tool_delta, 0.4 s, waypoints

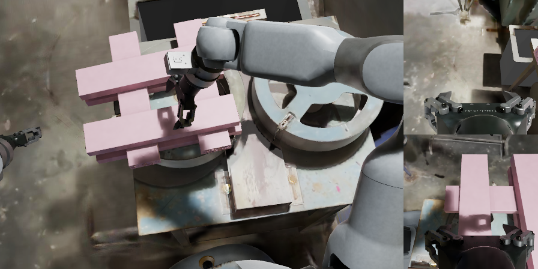R -80 974 387, -40 91 -11, -21 2 98, 101. L -495 1084 371, -9 82 56, 98 -4 21, 101. Camera 1255, 0 95 32, 100 0 0

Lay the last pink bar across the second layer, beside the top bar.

done
